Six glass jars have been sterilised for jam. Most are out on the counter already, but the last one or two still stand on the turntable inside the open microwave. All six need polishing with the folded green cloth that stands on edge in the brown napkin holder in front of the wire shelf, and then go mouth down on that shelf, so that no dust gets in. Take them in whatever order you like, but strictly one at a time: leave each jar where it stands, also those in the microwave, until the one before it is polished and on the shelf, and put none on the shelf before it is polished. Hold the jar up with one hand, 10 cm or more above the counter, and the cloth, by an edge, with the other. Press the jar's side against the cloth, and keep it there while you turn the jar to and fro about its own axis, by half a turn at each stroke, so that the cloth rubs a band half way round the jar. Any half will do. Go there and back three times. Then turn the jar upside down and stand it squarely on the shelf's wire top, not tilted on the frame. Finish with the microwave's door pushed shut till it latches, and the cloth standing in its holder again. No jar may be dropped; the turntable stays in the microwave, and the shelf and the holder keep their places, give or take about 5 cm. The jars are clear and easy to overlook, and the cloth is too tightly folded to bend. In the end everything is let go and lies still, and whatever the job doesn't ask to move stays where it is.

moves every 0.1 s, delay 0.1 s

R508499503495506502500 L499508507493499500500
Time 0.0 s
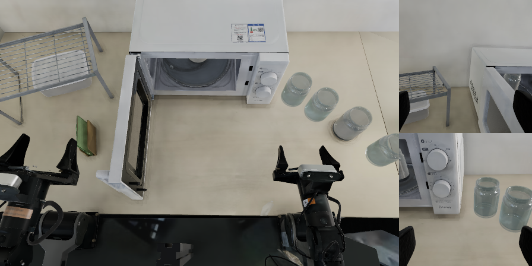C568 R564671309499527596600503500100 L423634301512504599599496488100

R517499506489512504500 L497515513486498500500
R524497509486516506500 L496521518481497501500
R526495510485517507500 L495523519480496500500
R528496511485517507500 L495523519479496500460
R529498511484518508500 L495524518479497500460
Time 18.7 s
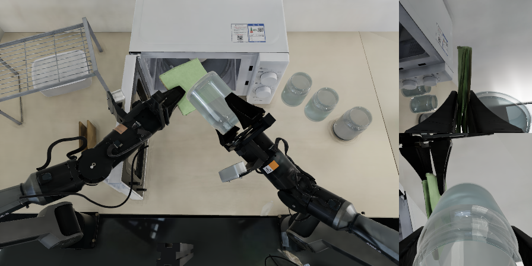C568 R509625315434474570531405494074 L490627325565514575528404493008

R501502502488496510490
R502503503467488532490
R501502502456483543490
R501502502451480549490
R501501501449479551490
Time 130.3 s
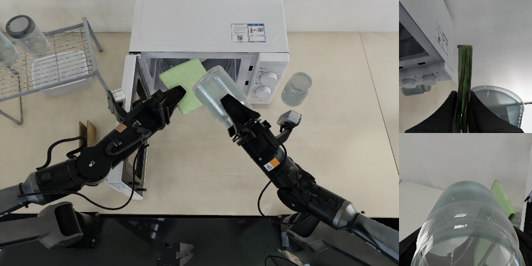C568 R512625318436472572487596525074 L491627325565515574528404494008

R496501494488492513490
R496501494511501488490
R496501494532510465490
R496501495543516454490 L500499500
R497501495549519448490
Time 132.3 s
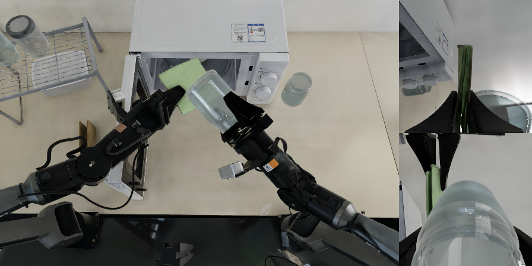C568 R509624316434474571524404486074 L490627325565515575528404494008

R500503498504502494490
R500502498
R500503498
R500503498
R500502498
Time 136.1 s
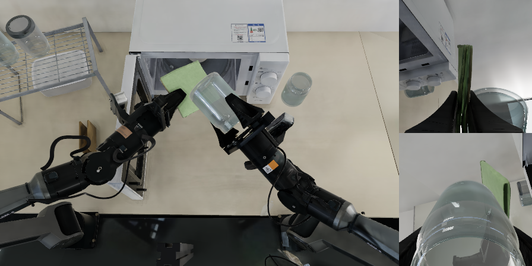C568 R511629317433477571461592494074 L491631327566513574531406489008

R502487499504500503490 L505512532504498515494
R503487500504501503490 L501508531503499513493
R503488500503501503490 L496504535502498513493
R503489500503501503490 L494503537501498512494
R502492500502501502490 L488502537502498514493
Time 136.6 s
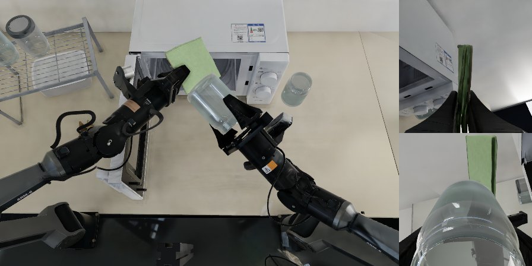C568 R510628317433476570461592494074 L492627340563514576544412480008

R502495501 L482504536501499514493
R501498501 L480506533501499515494
L473508527499499515494
L468509522498499515493
L464509520497498515494
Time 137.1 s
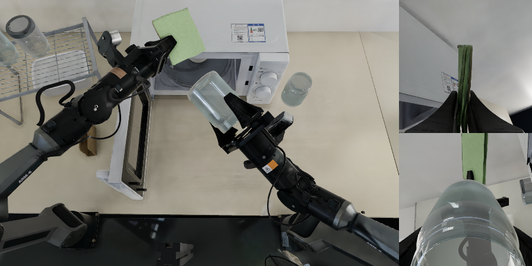C568 R510627317433474570461592496074 L484620353559518579556421475008

L475511513497499511493
L472509507496498509494
L465507503496497510493
L459504501495497511493
L470506502496498508493
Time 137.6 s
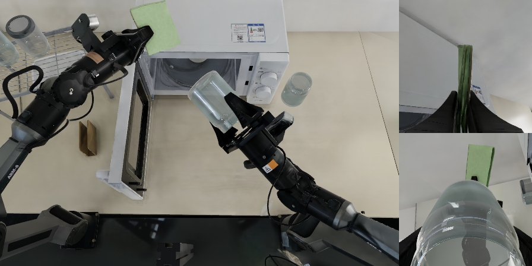C568 R510627317433474570460592496074 L471618358554527580568430477008

L470508498495498508494
L466509495494497509494
L459509493493496511494
L470509495495497508493
L471511493493497508493
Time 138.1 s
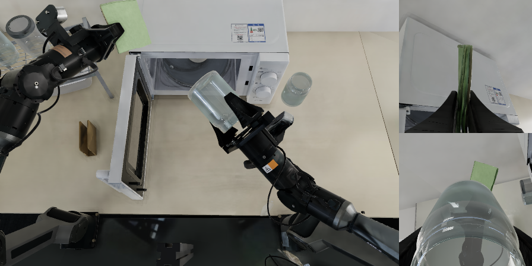C568 R510627317433474570460592496074 L456615357546535582577439483008

L467513490492496509494
L460513487491495511494
L471513491492496508493
L472518490491497508494
L469523487489496510494
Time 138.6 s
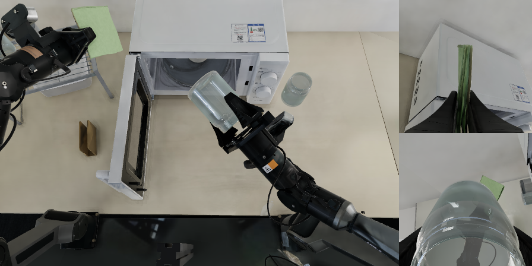C568 R510627317433474570460592496074 L443615353536545582585448491008

L466526485487496511493
L468532484486496511493
L470538483485497511493
L475539484485498509494
L478545484483498509494
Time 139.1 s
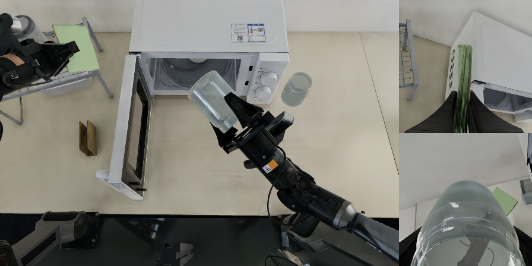C568 R510627317433474570460592496074 L430621347523560577592461503008

L480549484482499508493
L482549484482499508493
L483551484482499507494
L483552484481500507493
L485550485481500506494
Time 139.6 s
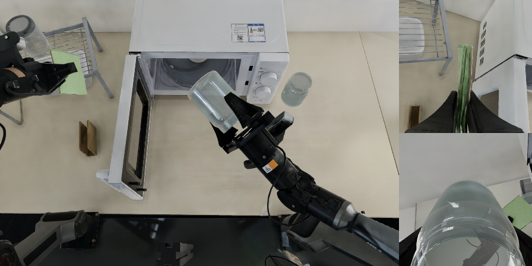C568 R510627317433474570460592496074 L421635341512575565596475512008

L486552485480501506493
L486556485479501505493
L487555486479501505493
L488556485479501504493
L489557485478501504493
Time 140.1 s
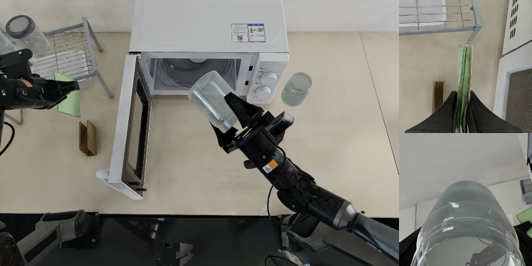C568 R510627317433474570460592496074 L415649336504587549598487516008

L492547487482501503493
L494544488482501503494
L495544488482501502493
L496545488483501502493
L499544488484501501493
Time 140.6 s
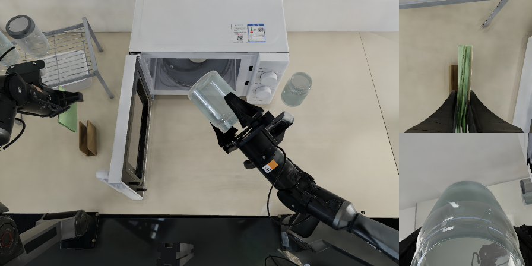C568 R510627317433474570460592496074 L411662334497595532599498517008

L501541490488501500493
L503539493492500498493
L503537495494500498494
L504534496495500498493
L504531495495500498493
